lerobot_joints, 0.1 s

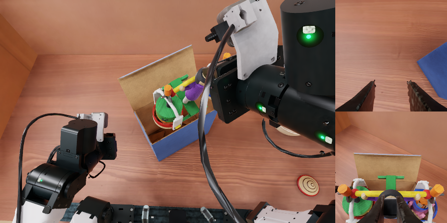R joints 44 89 141 -86 9 6, 245 -50 508, 70 45 -55, 54 -84 1, 14. L joints -13 44 45 -51 -9 -11, 226 225 208, 64 1 -77, 2 -100 0, 35. Camera 49 6 752, 44 5 -90, 3 -100 -4
{"right_j1.pos": 44.2, "right_j2.pos": 88.8, "right_j3.pos": 140.9, "right_j4.pos": -86.3, "right_j5.pos": 8.7, "right_j6.pos": 5.7, "right_grip.pos": 15, "left_j1.pos": -13.5, "left_j2.pos": 44.4, "left_j3.pos": 44.8, "left_j4.pos": -51.5, "left_j5.pos": -8.6, "left_j6.pos": -10.6, "left_grip.pos": 38}

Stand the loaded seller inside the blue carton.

{"right_j1.pos": 45.4, "right_j2.pos": 93.3, "right_j3.pos": 141.0, "right_j4.pos": -86.4, "right_j5.pos": 9.5, "right_j6.pos": 8.2, "right_grip.pos": 0, "left_j1.pos": -13.5, "left_j2.pos": 44.4, "left_j3.pos": 44.8, "left_j4.pos": -51.5, "left_j5.pos": -8.6, "left_j6.pos": -10.6, "left_grip.pos": 39}
